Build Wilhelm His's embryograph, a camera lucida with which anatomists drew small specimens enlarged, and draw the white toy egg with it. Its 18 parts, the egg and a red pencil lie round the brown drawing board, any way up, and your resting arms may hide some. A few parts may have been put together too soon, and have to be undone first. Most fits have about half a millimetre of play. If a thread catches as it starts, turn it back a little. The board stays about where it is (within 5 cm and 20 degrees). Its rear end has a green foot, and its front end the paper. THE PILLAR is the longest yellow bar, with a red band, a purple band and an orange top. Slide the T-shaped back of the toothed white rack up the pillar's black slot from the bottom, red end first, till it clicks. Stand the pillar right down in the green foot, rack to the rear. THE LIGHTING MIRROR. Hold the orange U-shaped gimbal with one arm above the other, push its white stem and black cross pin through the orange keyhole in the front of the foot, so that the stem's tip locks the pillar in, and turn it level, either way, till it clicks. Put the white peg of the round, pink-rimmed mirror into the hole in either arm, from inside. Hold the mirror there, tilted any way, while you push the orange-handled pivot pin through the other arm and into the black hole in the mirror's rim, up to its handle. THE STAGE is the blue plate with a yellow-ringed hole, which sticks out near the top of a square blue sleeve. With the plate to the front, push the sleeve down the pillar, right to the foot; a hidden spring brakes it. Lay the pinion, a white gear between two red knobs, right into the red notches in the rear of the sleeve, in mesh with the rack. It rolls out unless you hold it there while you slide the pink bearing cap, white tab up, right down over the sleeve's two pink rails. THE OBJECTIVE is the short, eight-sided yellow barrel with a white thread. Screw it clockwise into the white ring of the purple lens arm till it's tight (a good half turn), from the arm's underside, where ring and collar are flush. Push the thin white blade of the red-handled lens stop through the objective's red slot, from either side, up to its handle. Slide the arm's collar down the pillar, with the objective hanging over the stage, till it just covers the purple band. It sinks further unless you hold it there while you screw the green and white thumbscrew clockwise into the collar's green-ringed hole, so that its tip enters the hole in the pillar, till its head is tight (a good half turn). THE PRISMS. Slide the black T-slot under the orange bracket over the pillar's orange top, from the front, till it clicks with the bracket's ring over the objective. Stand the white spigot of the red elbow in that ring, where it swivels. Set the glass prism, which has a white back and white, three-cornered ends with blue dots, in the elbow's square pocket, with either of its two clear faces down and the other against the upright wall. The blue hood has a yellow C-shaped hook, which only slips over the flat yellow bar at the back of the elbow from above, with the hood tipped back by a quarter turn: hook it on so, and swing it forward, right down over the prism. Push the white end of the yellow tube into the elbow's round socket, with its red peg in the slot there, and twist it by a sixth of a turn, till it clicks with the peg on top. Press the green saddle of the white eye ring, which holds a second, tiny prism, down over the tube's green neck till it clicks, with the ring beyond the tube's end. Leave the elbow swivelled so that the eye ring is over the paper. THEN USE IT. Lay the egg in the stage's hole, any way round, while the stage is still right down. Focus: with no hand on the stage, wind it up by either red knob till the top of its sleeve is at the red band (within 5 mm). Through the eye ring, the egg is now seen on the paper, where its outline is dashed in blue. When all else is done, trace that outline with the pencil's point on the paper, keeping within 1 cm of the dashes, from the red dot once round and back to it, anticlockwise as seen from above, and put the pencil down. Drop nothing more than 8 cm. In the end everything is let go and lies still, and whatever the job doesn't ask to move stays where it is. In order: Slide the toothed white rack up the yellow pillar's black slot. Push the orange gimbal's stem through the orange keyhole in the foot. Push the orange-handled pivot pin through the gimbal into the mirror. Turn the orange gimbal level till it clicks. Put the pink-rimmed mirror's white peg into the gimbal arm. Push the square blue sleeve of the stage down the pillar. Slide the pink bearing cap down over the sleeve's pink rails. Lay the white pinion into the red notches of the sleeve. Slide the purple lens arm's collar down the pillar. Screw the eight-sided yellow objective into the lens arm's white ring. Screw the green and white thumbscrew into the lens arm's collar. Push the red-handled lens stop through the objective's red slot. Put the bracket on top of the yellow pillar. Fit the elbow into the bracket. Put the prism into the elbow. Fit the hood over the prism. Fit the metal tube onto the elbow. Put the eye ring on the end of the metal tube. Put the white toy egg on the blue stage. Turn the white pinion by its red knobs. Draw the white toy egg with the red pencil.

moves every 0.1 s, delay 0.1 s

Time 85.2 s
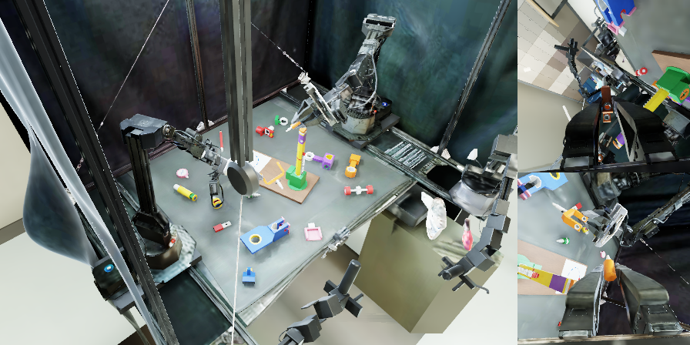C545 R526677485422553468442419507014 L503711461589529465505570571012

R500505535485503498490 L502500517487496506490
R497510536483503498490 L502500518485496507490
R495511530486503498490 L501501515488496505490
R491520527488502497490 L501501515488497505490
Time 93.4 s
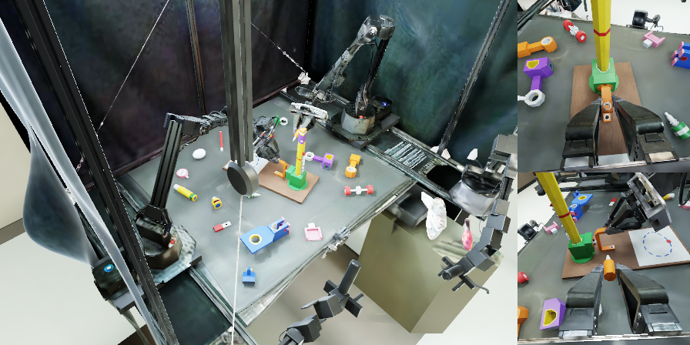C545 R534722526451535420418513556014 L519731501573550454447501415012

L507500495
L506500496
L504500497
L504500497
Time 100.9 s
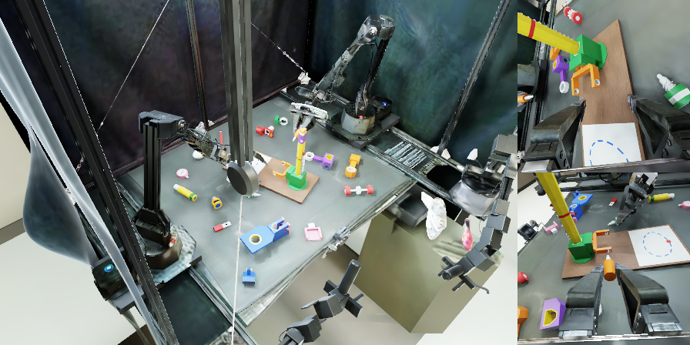C545 R534722526451535420418513556014 L504738493583555502457568441060

L486492509511484512500
L483492517512484511500
L478491525512483510500
L477490528512483510500
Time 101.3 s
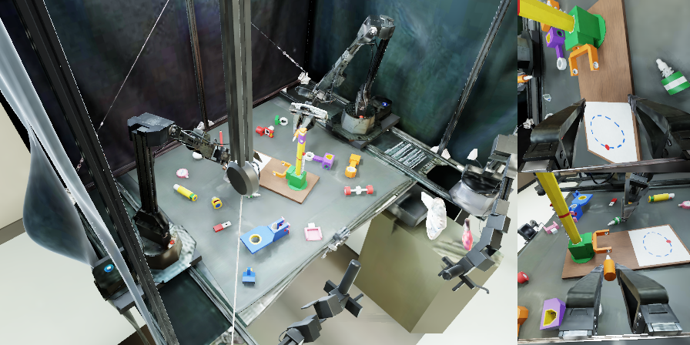C545 R534722526451535420418513556014 L497736497571566526457569442060

L475490529511484509500
L474490529510485509500
L481491522508489507500
L479491522507489507500
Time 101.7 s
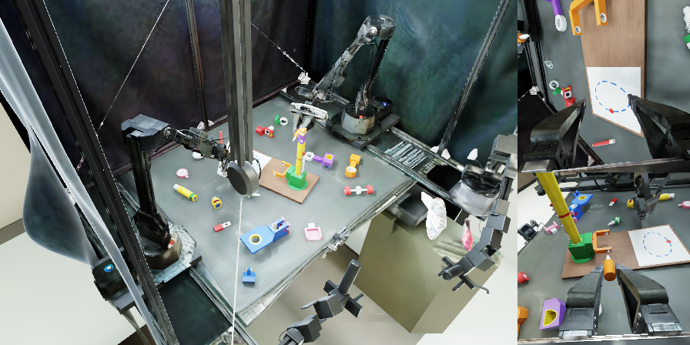C545 R534722526451535420418513556014 L488734507556569546459571443060

L474490524507487508500
L477490522506488507500
L474489523505487507500
L470488525505487508500
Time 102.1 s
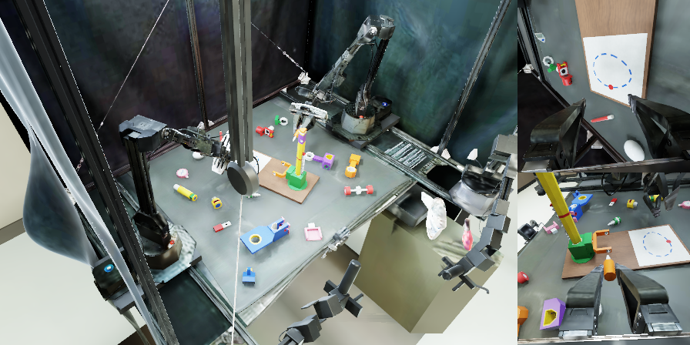C545 R534722526451535420418513556014 L479733513541571557459570442060

L473487524505488508500
L471486522504488509500
L468486521502487509500
L471488518501487507500
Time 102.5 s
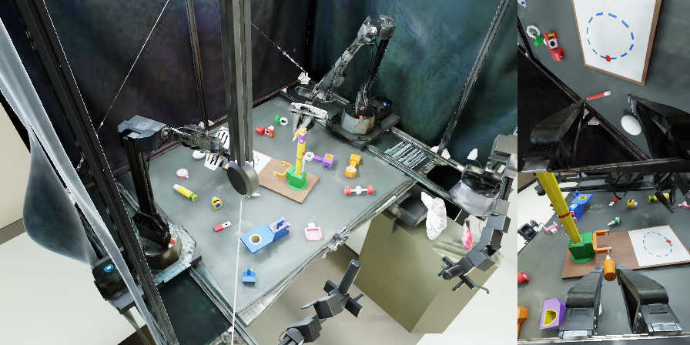C545 R534722526451535420418513556014 L468732519523573564458567439060

L468490516500485507500
L465491514499486509500
L471491512499489508500
L469493508496488508500
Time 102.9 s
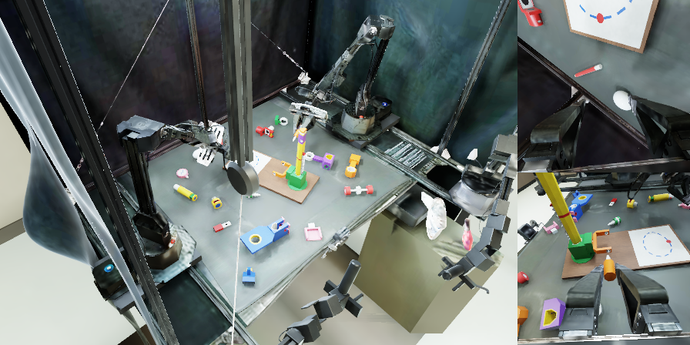C545 R534722526451535420418513556014 L455731522504576565461561431060

L465494505493487510500
L473495504495490507500
L473497500492489507500
L471499495488489508500
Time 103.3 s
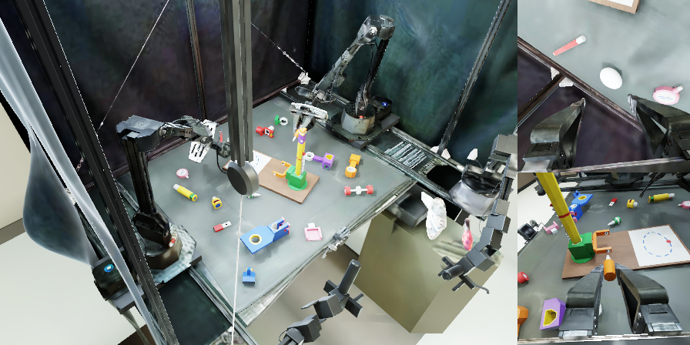C545 R534722526451535420418513556014 L444731522487581558464551422060

L469499489484488508500
L472500485482489506500
L479500481481491503500
L484499478480492501500
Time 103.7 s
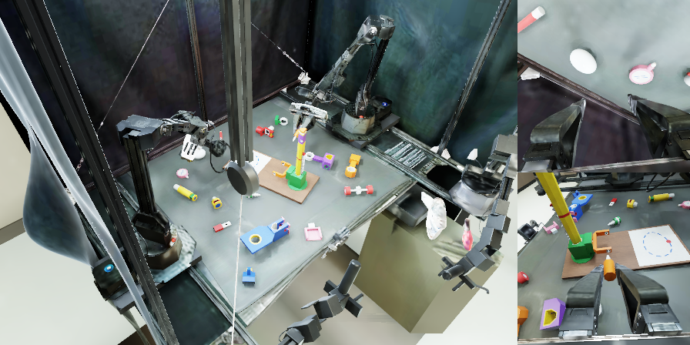C545 R534722526451535420418513556014 L433732516473589537470529409060

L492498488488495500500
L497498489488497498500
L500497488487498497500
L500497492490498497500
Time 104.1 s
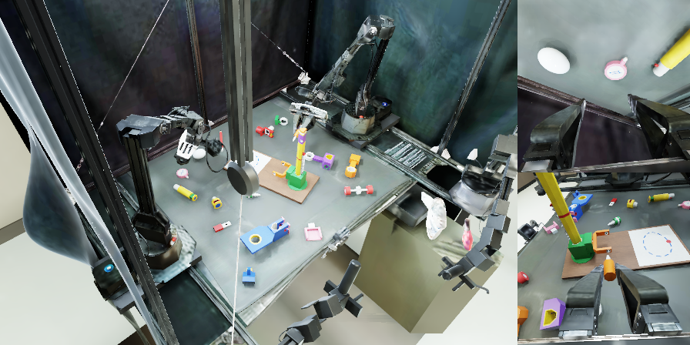C545 R534722526451535420418513556014 L429733508471594518476511404060

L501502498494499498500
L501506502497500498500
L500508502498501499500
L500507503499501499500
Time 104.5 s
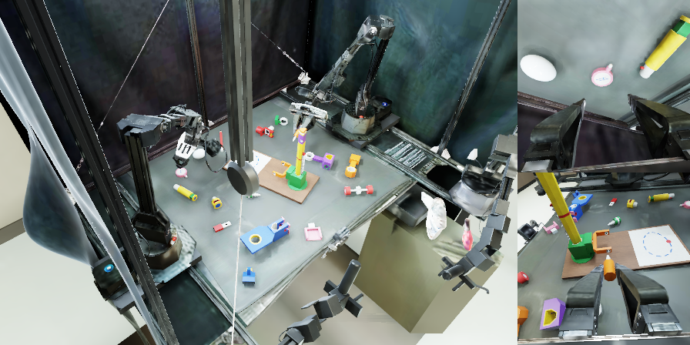C545 R534722526451535420418513556014 L429734505474596509477503403060

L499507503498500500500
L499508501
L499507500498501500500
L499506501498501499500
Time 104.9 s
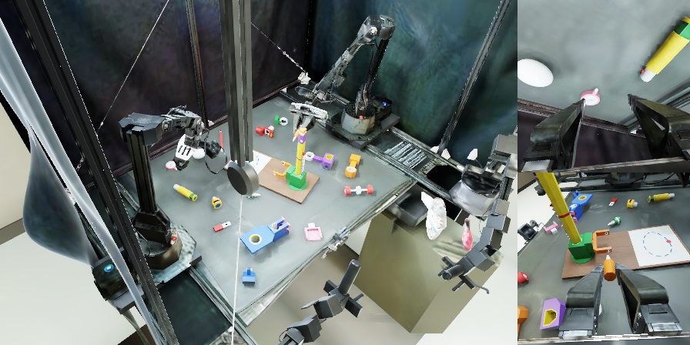C545 R534722526451535420418513556014 L429737505474596507477501403060

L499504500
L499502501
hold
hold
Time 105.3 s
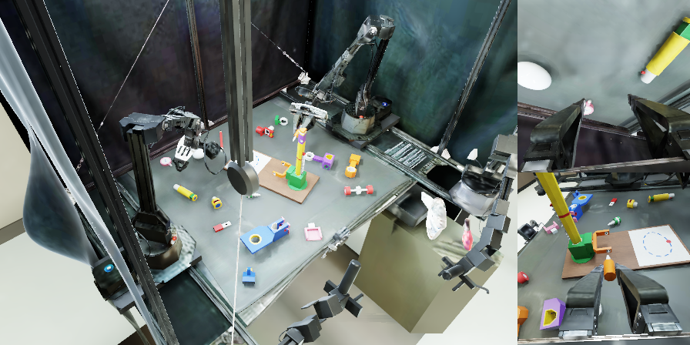C545 R534722526451535420418513556014 L428738505475597505477500403060

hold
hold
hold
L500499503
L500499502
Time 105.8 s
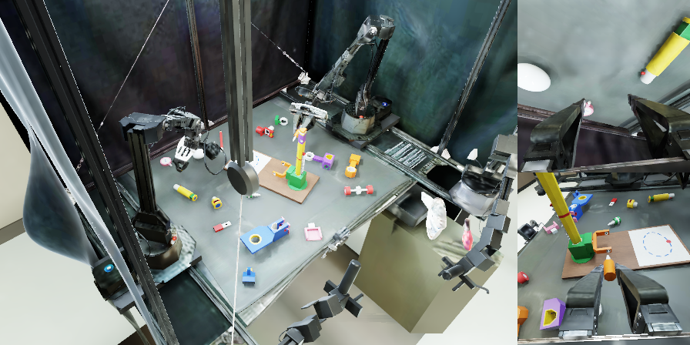C545 R534722526451535420418513556014 L428739505475597505477499403060

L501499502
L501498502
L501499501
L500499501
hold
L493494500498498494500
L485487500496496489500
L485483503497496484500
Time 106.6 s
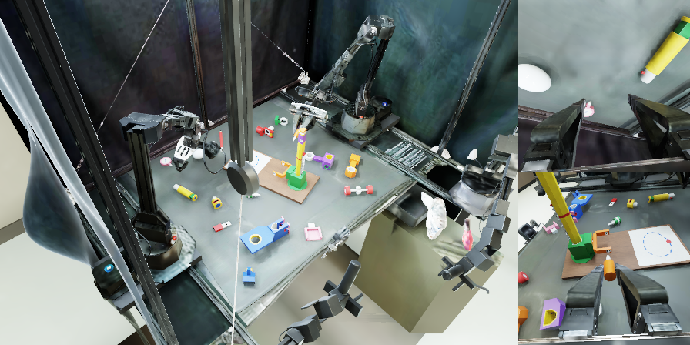C545 R534722526451535420418513556014 L427738505479598503476497403060

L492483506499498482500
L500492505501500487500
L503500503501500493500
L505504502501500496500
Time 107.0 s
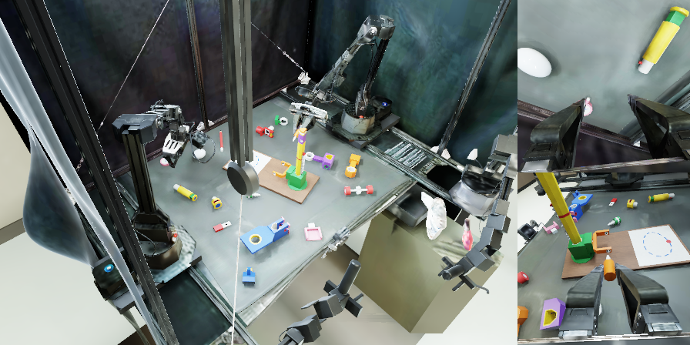C545 R534722526451535420418513556014 L424735506495600499478498403060

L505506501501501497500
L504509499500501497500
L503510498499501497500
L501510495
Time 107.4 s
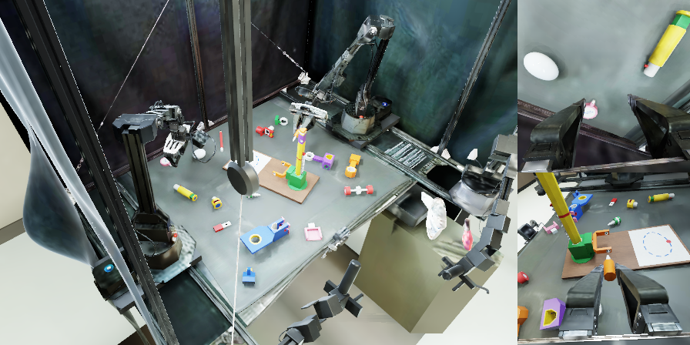C545 R534722526451535420418513556014 L425736508498600502476501403060

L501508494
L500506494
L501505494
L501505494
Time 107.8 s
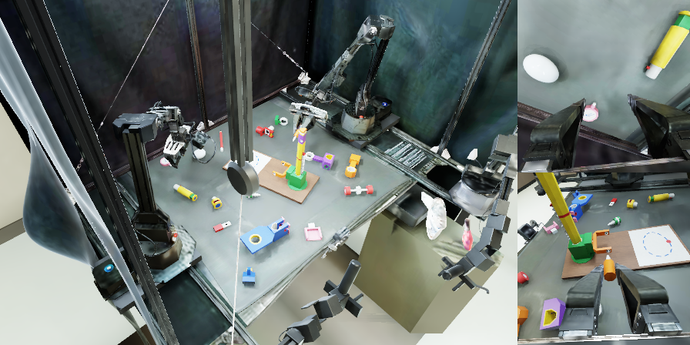C545 R534722526451535420418513556014 L425737508499600502476502403060

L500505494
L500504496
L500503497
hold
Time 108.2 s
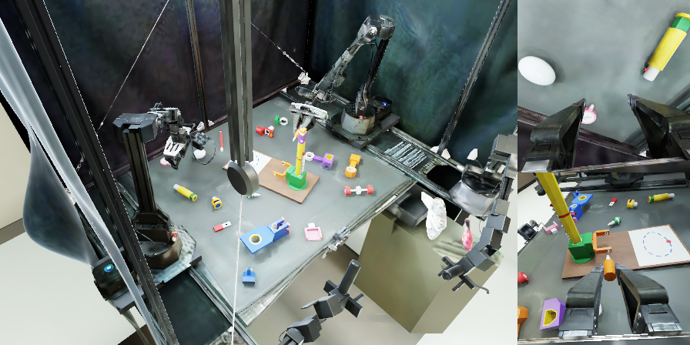C545 R534722526451535420418513556014 L426738507500600500476500403060

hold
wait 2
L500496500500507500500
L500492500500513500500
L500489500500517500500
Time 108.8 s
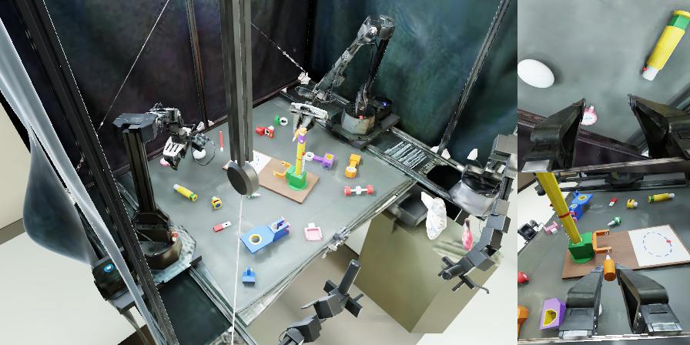C545 R534722526451535420418513556014 L426738507500600500471500404060

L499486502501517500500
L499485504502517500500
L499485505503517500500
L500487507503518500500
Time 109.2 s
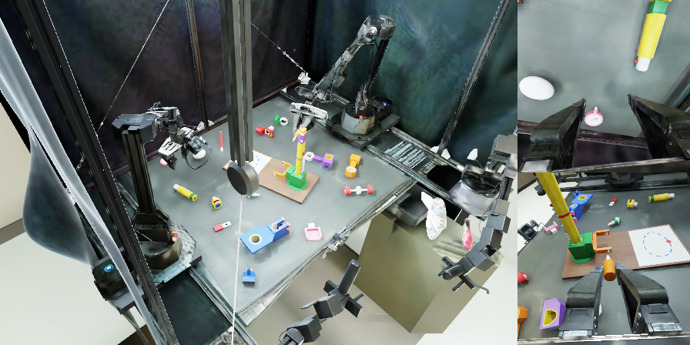C545 R534722526451535420418513556014 L426737505500600498450498414060

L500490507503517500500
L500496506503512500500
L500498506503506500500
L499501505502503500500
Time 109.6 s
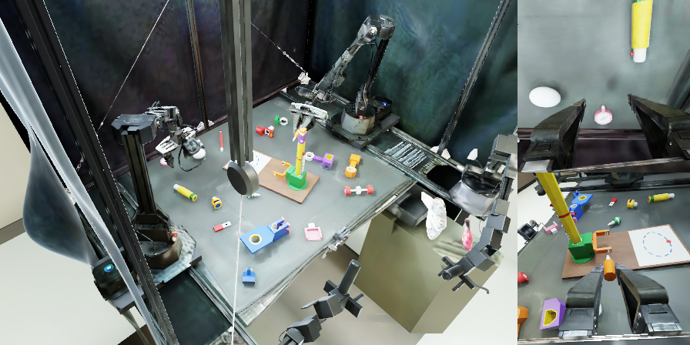C545 R534722526451535420418513556014 L426736506500600499435499424060

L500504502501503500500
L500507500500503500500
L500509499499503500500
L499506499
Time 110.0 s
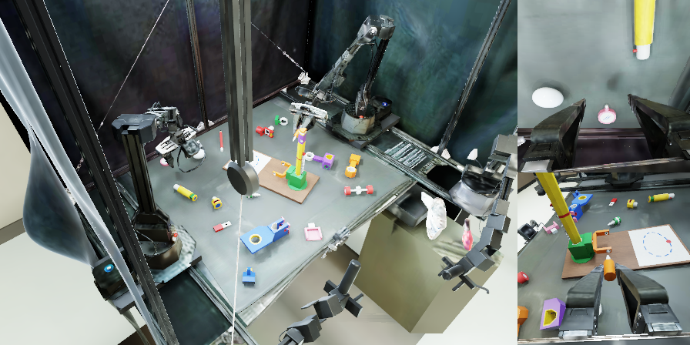C545 R534722526451535420418513556014 L426737507500600501432501427060

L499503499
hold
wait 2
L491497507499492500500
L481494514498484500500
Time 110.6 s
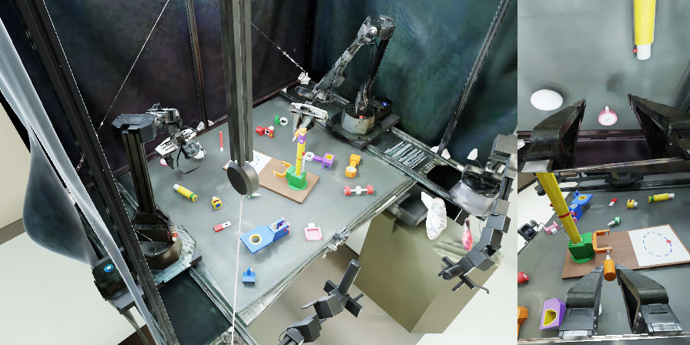C545 R534722526451535420418513556014 L425738507500600500431500427060

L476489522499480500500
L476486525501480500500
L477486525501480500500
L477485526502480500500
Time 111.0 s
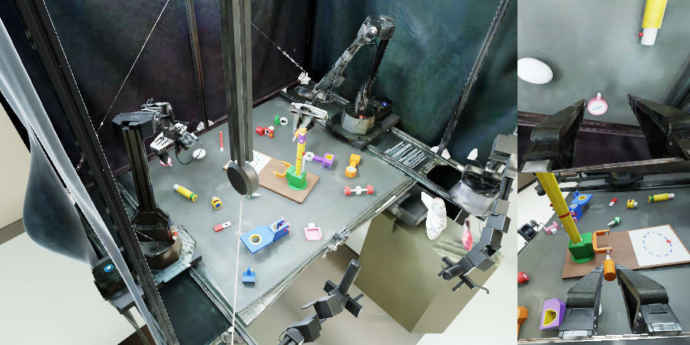C545 R534722526451535420418513556014 L417736512500600497450498414060

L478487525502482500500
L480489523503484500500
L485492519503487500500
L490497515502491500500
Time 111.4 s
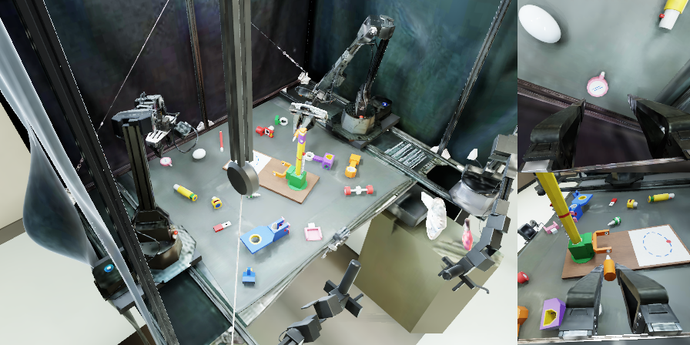C545 R534722526451535420418513556014 L410734519501600498469498405060

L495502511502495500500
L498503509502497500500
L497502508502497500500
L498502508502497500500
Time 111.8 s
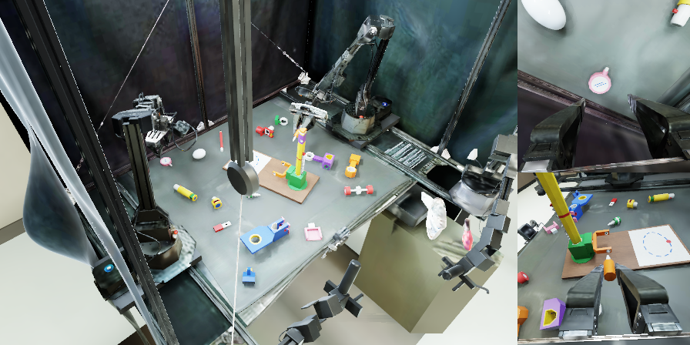C545 R534722526451535420418513556014 L408737521501600498475498403060

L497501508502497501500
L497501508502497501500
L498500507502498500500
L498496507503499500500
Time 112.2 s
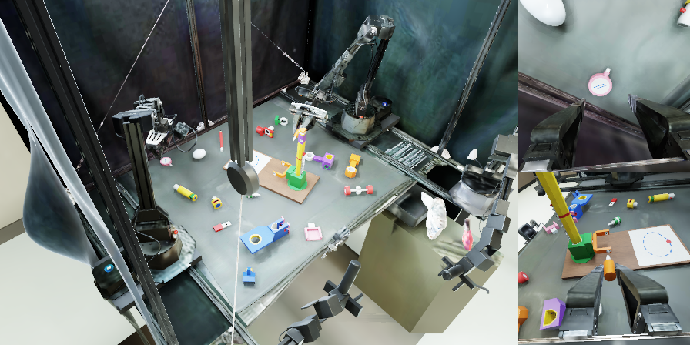C545 R534722526451535420418513556014 L408740521501600497477497403060

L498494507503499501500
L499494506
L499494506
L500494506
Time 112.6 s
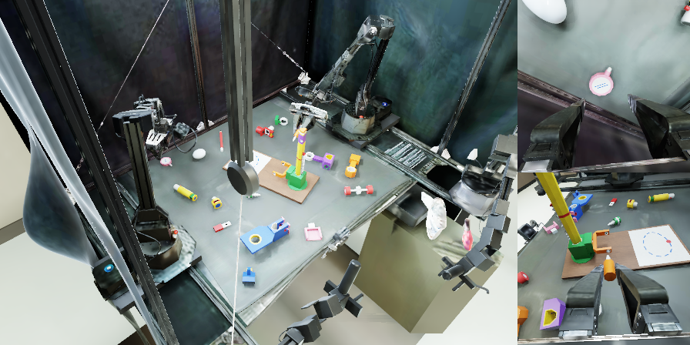C545 R534722526451535420418513556014 L407740522501600498478498403060

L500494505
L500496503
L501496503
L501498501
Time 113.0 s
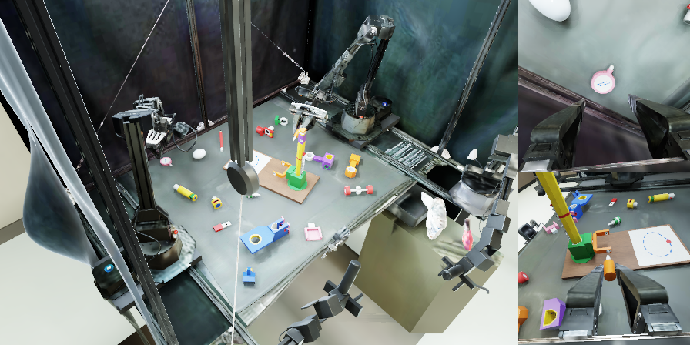C545 R534722526451535420418513556014 L407739523501600499478499402060

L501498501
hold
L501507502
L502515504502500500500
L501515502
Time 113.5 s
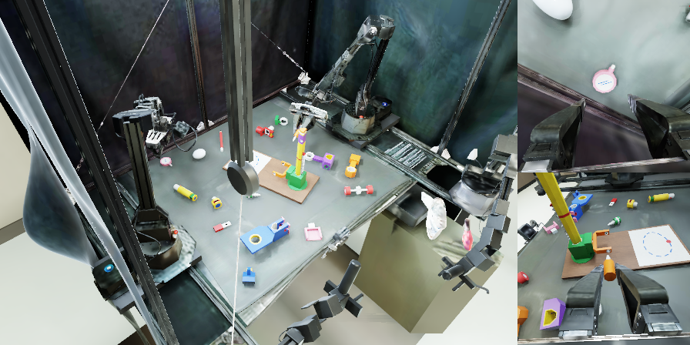C545 R534722526451535420418513556014 L407739524500600500479501402060

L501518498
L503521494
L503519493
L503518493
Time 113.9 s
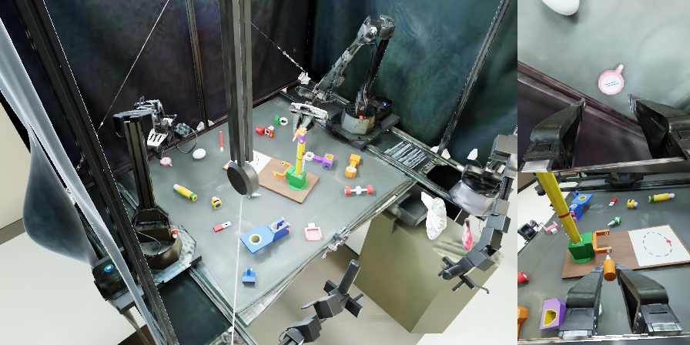C545 R534722526451535420418513556014 L407742526500600503479503402060

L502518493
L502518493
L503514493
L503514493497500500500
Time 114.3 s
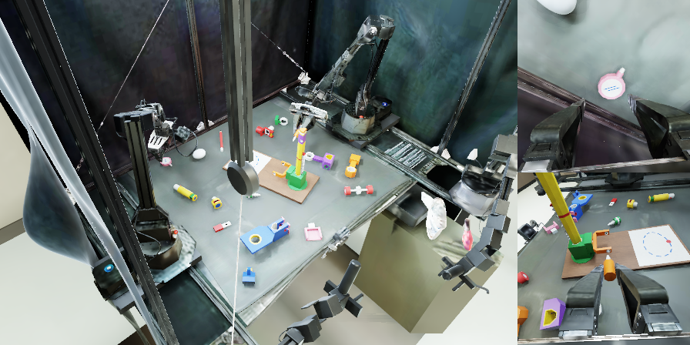C545 R534722526451535420418513556014 L407745525500600503479503402060

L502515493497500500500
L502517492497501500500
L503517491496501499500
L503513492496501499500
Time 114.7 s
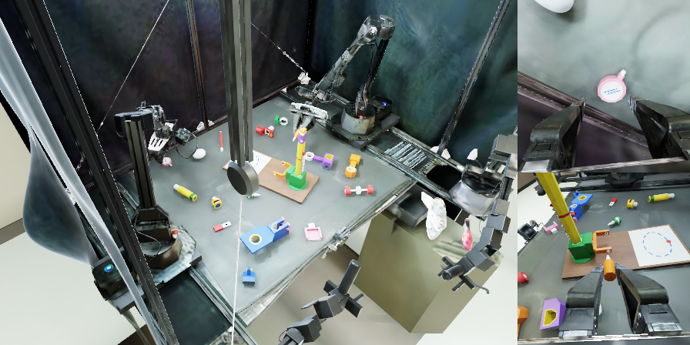C545 R534722526451535420418513556014 L406748525500600503479503402060

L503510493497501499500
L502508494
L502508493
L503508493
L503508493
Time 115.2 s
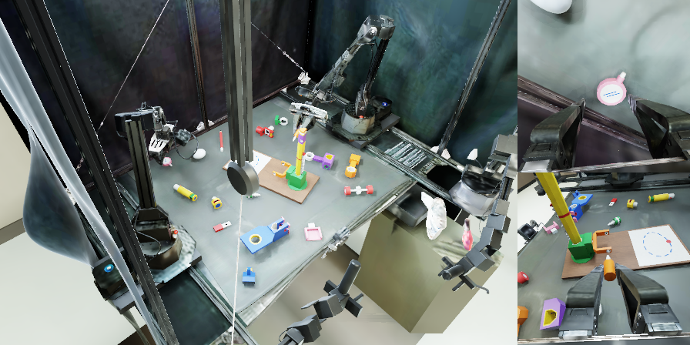C545 R534722526451535420418513556014 L407749525500600502479502402060

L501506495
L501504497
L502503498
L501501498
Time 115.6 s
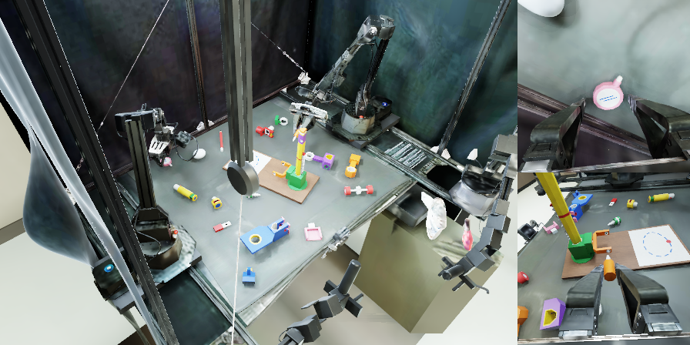C545 R534722526451535420418513556014 L407751524501600500479500402060

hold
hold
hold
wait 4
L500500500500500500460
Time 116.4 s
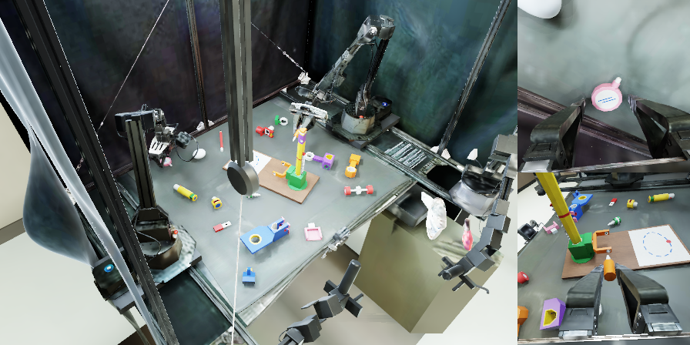C545 R534722526451535420418513556014 L407751523501600500479500402060

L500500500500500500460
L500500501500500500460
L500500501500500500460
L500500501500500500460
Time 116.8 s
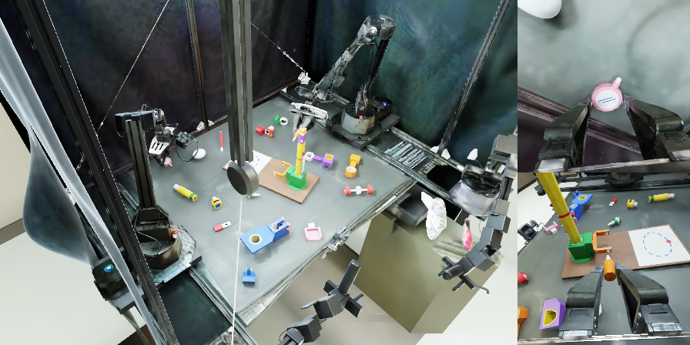C545 R534722526451535420418513556014 L407751523501600500479500402041

L500500501500500500460
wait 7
R490499494495498505490 L502485499
R480498488489496510490 L504471497498501500490
R476499488487497512490 L516464497499505497490
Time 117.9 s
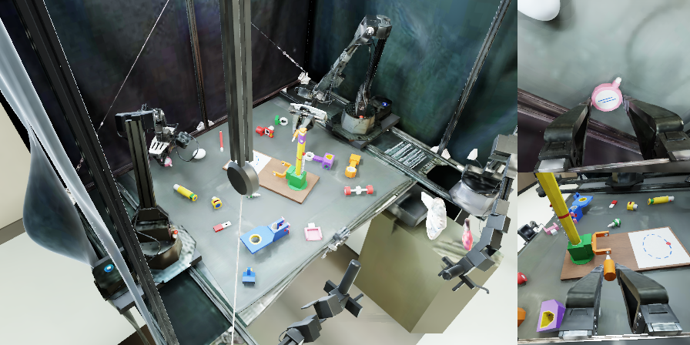C545 R533722526451531418417512554014 L408750522501600498478498402041

R477501490488498512490 L525463498500509495490
R480502493489499511490 L531466498501511494490
R488509495489501510490 L536473496501512493490
R495515496489502509490 L538478495502513491490
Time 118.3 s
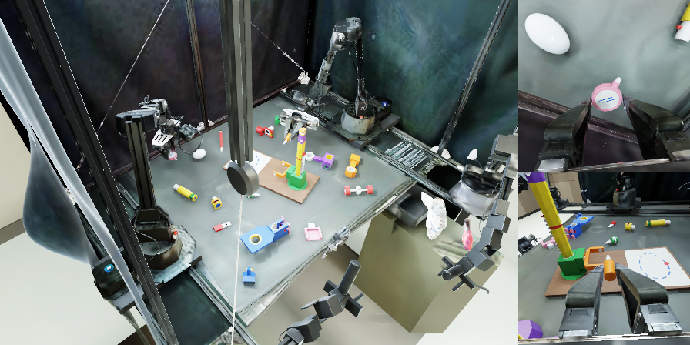C545 R525724523450512414414507551014 L416740521506600495467497406041

R499516497490502507490 L534483495501512492490
R509519492491500503490 L535485491501512491490
R517523487492499499490 L537487488500513491490
R520521486493498498490 L533487488500511492490
